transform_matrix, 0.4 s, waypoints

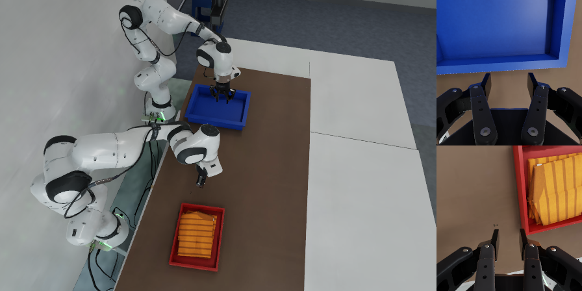R 409 -159 177, -8 -19 -98, -7 -98 20, 29. L 406 329 209, 1 0 -100, 100 -5 1, 53. Camera 576 -625 1270, -11 53 -84, 98 21 1
right matrix: 0.994 -0.065 -0.084 0.409 -0.081 -0.978 -0.192 -0.159 -0.070 0.197 -0.978 0.177; gripper: 0.029
left matrix: 0.048 0.999 0.006 0.406 0.999 -0.048 -0.002 0.329 -0.002 0.006 -1.000 0.209; gripper: 0.053

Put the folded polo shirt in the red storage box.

right matrix: 0.997 -0.076 0.000 0.367 -0.076 -0.997 0.000 -0.166 0.000 0.000 -1.000 0.203; gripper: 0.030
left matrix: 0.047 0.999 0.003 0.407 0.999 -0.047 -0.002 0.328 -0.002 0.003 -1.000 0.210
